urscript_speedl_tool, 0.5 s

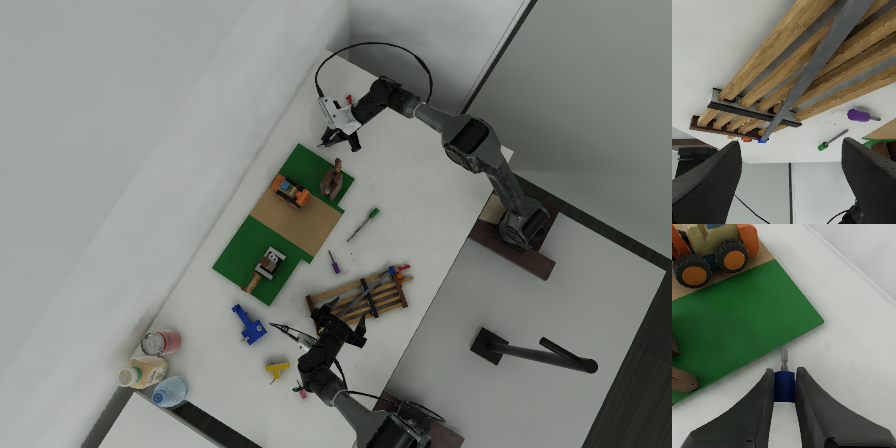R -18 1400 463, -64 70 -30, -43 0 90, 13. L 34 1371 14, 37 71 60, -84 -1 54, 69. Camera 1440, 0 99 17, 100 0 0

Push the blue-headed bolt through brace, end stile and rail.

speedl(in_tool([-0.014, -0.112, -0.084, 0.05, -0.02, 0.33]), a=5) # right
rq_move(255) # right
speedl(in_tool([0.000, 0.000, 0.000, 0.00, 0.00, 0.00]), a=5) # left
rq_move(53) # left
